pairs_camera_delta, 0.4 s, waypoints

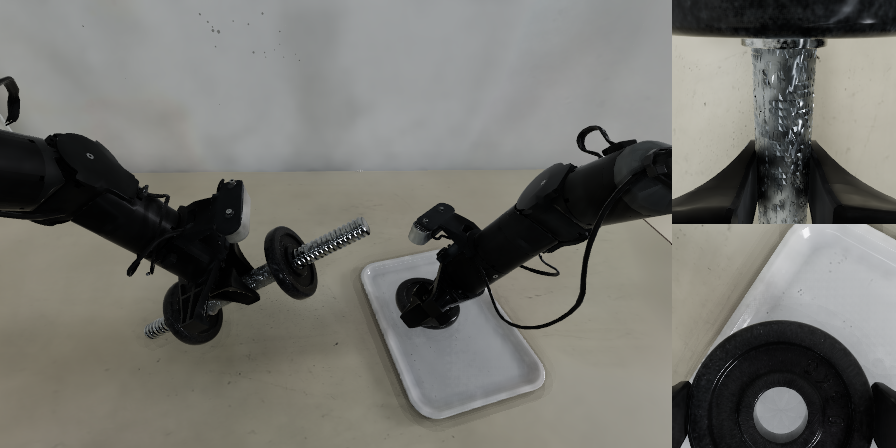R 135 111 491, -41 59 69, 65 -35 68, 95. L -114 80 431, 52 54 67, 13 72 -68, 24. Camera 471, -1 -74 -67

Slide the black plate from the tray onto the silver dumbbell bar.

R: position x=+1 y=-44 z=-36 rotation rx=-11.9 ry=+5.3 rz=+18.7 grip=-41 | L: position x=+0 y=+0 z=+0 grip=-24
